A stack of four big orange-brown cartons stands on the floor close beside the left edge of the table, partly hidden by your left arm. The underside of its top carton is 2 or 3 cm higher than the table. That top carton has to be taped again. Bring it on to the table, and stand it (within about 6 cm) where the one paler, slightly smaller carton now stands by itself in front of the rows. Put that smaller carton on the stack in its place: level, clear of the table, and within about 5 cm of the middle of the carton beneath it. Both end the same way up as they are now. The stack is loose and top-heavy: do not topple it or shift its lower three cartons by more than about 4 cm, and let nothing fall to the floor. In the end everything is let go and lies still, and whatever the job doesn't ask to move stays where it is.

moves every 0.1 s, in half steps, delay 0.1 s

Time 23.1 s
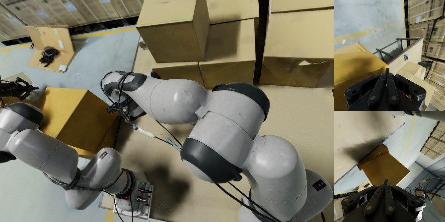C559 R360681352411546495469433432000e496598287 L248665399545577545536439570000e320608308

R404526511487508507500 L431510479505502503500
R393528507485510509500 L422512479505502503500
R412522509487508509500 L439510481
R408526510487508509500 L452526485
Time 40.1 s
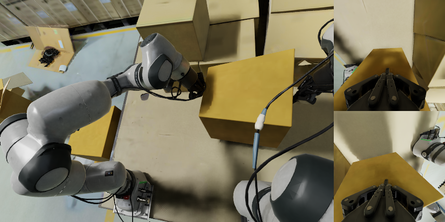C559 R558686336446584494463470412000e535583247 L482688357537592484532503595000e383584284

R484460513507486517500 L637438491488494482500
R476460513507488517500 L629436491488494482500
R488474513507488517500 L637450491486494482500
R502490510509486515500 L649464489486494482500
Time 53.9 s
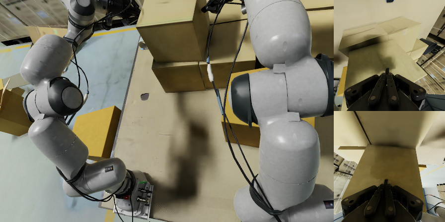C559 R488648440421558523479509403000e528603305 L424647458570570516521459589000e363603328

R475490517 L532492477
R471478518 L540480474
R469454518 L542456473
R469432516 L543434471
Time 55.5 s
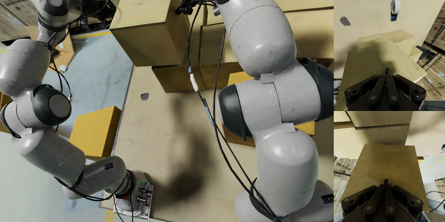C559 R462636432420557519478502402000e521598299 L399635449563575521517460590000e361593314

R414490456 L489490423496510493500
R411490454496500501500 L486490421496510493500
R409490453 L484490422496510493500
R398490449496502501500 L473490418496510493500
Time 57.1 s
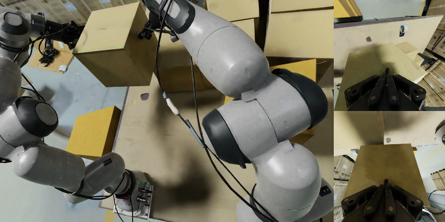C559 R420636411417555511479489403000e512593289 L356635426558579523517462591000e358587299

R418490459 L495494434498510492500
R416494458498500500500 L493498434496510493500
R414498458 L491504433497510495500
R405502454498502502500 L481508426497510495500
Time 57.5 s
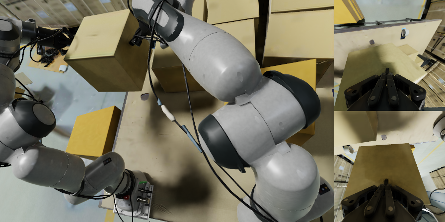C559 R410637406417555509480486403000e510593288 L346635421557579523516462591000e357586297

R419500463 L495506436497512495500
R417504461498502502500 L493510434497512495500
R413508462 L489516435497512495500
R404514460498502502500 L480522431497510496500
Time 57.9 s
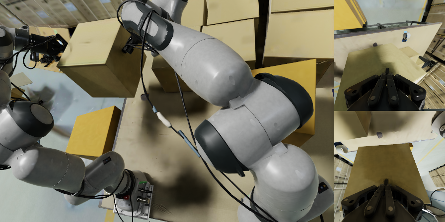C559 R401639400417555508480483403000e508593287 L337637416556579523516462591000e355586296

R421508471 L494514438499510494500
R417514472499502504500 L492518438499510494500
R417518474499502504500 L490522437499510494500
R408524469497502507500 L479528433497510496500
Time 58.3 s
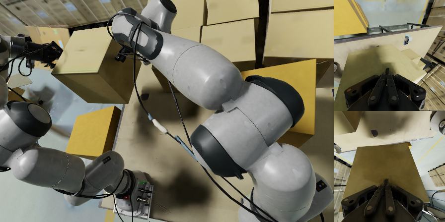C559 R390643394417555506480481404000e505594286 L327642411555580524516462591000e354586295

R422516477499502506500 L494520440497510495500
R418518476497502507500 L490522441499510494500
R415520474497502507500 L488526441499510494500
R407522472497502507500 L480534439499510494500
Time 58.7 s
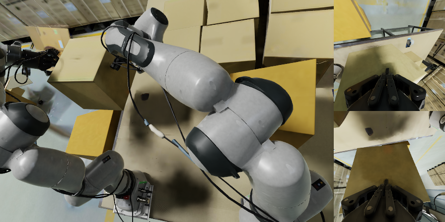C559 R382648390417555505481479404000e502595287 L318645406553581524516463592000e353586294

R420514479499502506500 L494526450498510492500
R416514478500502508500 L490530451498510492500
R412514479498504509500 L484534452499510494500
R403516474498502509500 L476540450499510494500
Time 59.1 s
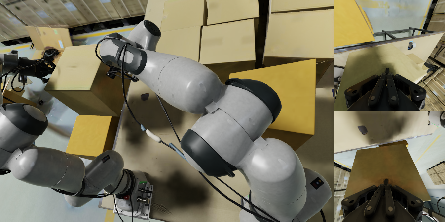C559 R373655384416555503481476405000e498598288 L309651399552582524516464592000e351587293

R417506484500502508500 L490530459498510492500
R413506485500502508500 L486532458498508492500
R409508485498504511500 L479534457499508494500
R400512481498504511500 L470538453499508494500
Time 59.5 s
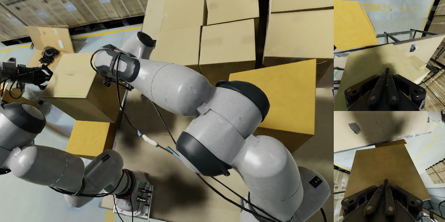C559 R365661379416555501481473406000e494600289 L300656394551583523516464592000e348587294

R414504487500502510500 L484528462501508494500
R411506485500502508500 L480530463501508494500
R407506486498502511500 L477532464501508496500
R398510481498504511500 L468536460501508496500
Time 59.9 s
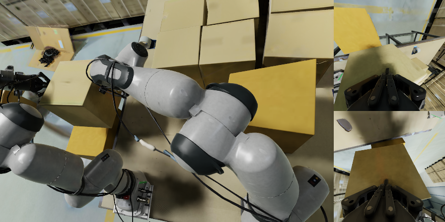C559 R356666374416555500481471406000e489603291 L291662389550583523516465592000e345588295

R412502489498504511500 L482528469501508494500
R408504488498504511500 L477528468501508494500
R405504486498504511500 L473530467501510494500
R396508482498504513500 L464534464501510496500
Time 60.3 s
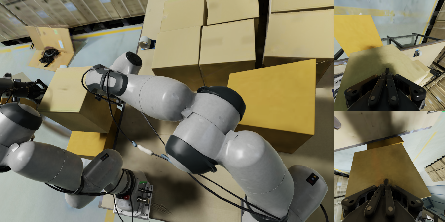C559 R347672370416554498481468407000e485608292 L283667384549584524515465593000e342590296

R412500489498504513500 L478526472501510494500
R408502488498504513500 L476528470501508494500
R406504488498504511500 L471530469501508494500
R397506484498504513500 L462536465501508496500
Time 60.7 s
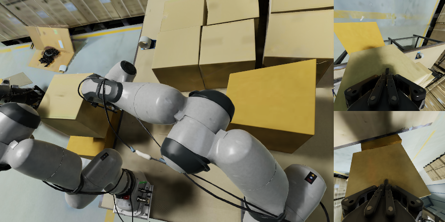C559 R339677365416553497482466408000e480612293 L275672380548585524515466593000e339592297

R413498491500504510500 L476526472501508494500
R408502490498504511500 L474528471501508494500
R406504488498504511500 L469530469501508494500
R399508485498504511500 L460536465501508494500
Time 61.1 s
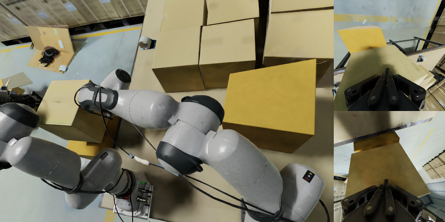C559 R330682361415552496482463409000e474618293 L266677375546586524515466593000e334594299

R415500492502504510500 L478528472500510492500
R413506493502504510500 L476532472500510492500
R411510493502504510500 L472536471500508492500
R404514490500504510500 L465540466500508492500
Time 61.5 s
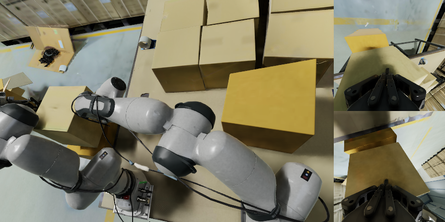C559 R320688355414551494483460410000e467627293 L256683371544587523516467593000e328598301

R409530492500504510500 L467556466502508491500
R416544496502504510500 L474568471502508491500
R434536507504506509500 L490558480502508491500
R453536518506506509500 L508560490502508491500
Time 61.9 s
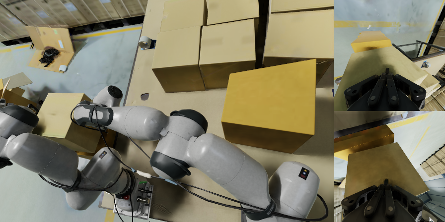C559 R311697350414550492483457411000e462637292 L247693366543587523516468593000e323602302

R466534523506506509500 L520560498504508489500
R474524525506506509500 L529552500504508489500
R478516525508504509500 L533546500504508489500
R494506524508504509500 L519532504506508487500
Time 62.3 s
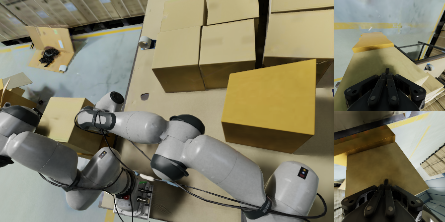C559 R309704350414550492483456412000e459644292 L244700365542588522516469594000e320605304

R509498523510504508500 L506518509506508487500
R513488522508504509500 L500508510506506487500
R522488516507502507500 L492500512506506489500
R526490509505500503500 L486498511506504489500
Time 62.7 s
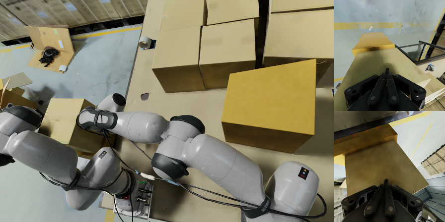C559 R309706352412548494482457412000e460645293 L243703366543588520518469594000e317609306

R529490502 L482498510508504490500
R528488498 L484500509508502490500
R528484497506500501500 L485500509508502490500
R527484495506500501500 L488500511508502488500
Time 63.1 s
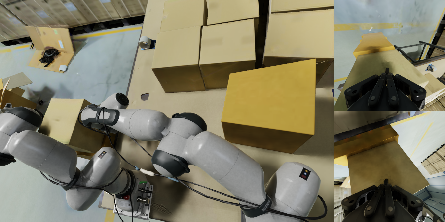C559 R311706352412547494482456412000e461643295 L239703366543588520518469593000e315612307

R527486495506500501500 L490498510508502488500
R527488495 L490498510506502489500
R524488495 L496498509506502491500
R522488496 L502498510506502491500
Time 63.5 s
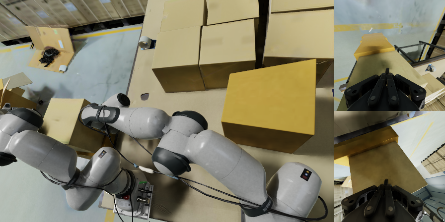C559 R313706352412547495482457412000e462641295 L236703367544588520519469593000e313614307

R518486496 L507498507508500488500
R516486499 L509498506508500488500
R514486499 L511498504508500488500
R512486500 L511498504506500489500
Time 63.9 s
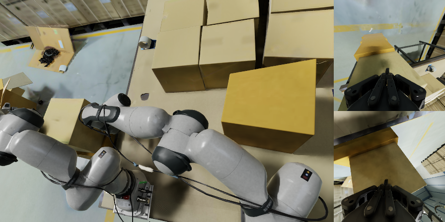C559 R314706352412547495482457411000e463639295 L236704367544587520519469593000e311616307

R510488500 L507498505506500491500
R508492498 L505498503505500495500
R506496499
hold
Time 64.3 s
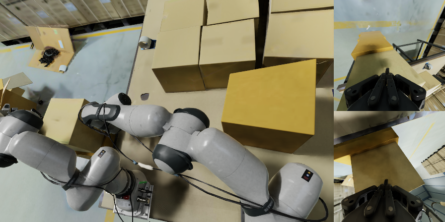C559 R315704352412547496482459411000e464637296 L237703367548585523517466592000e310617306

hold
hold
R496502503
R496500503
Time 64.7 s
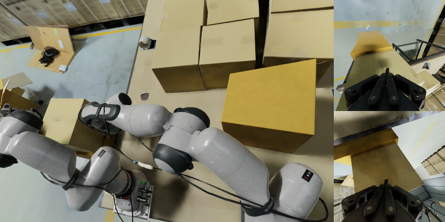C559 R315704351412547495482459411000e465636296 L237703368548585523517465592000e310617306

R496500503
R496500503
R496500503
R496500503
R515468493500500500540 L492466489499498506540
R533434483500500500540 L484434481500496510540
R551404471500500500540 L476402472501494514540
R568386460500498498540 L473382465502494518540
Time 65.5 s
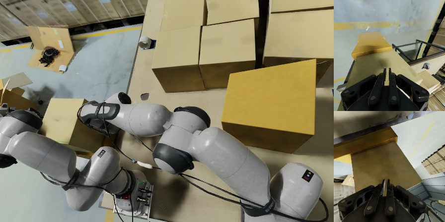C559 R317698351411546496482458411021e467631295 L235698367545586524518465592021e312614305

R580384453499498496540 L474376462502494518540
R588390450501496494540 L478380460499492516540
R573430459501496494540 L487420466496494511540
R555468469499498494540 L495460476495496505540
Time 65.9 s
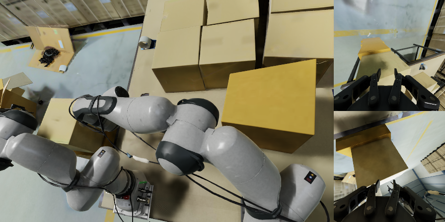C559 R324679347411545497483459410056e474618293 L230679363536589528519463591057e315608302

R536500477497498495534 L499490486494496501533
R523514483497498495525 L502506491494496499524
R514514489497498496516 L500510492494496499515
R509506494498498498507 L500510492494496499506
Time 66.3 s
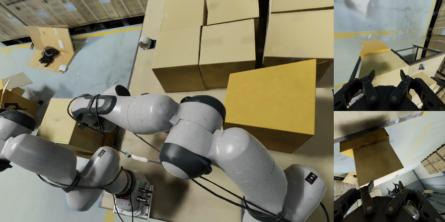C559 R328680344412547496482459411090e478612291 L230677362535589528519463591090e317607301

R507498496 L501508494494496499500
R504494497 L501506496
R501492496
R501496494
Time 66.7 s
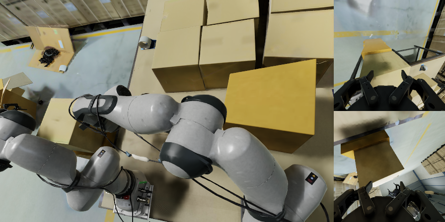C559 R329680344412547496482459411089e478612291 L230678361535590527517466592090e317607301

R499498496
hold
hold
hold
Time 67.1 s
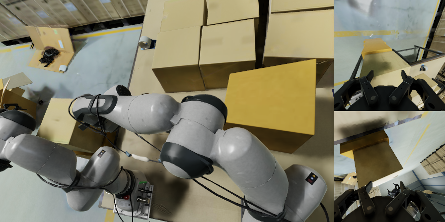C559 R329679344412547495483459411089e479611290 L230678361535590526517466592090e317607301

hold
hold
hold
hold
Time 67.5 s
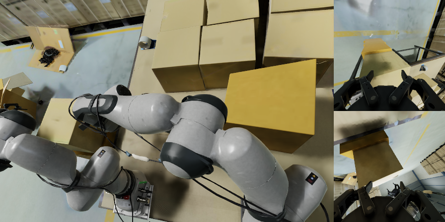C559 R329679344412547495483459411089e479611291 L230678361535590526517466592090e317607301

hold
hold
hold
hold
